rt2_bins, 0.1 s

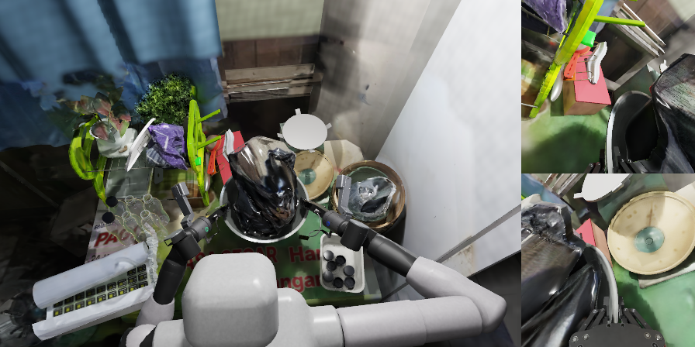R 449 -212 243, 74 41 -53, -1 -79 -61, 12. L 455 69 244, 72 -43 -54, -2 -80 60, 14. Camera -83 -36 1239, 55 -3 -83, -8 -100 -2

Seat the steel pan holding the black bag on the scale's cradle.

0 130 127 131 128 128 128 255 130 127 132 128 128 128 255
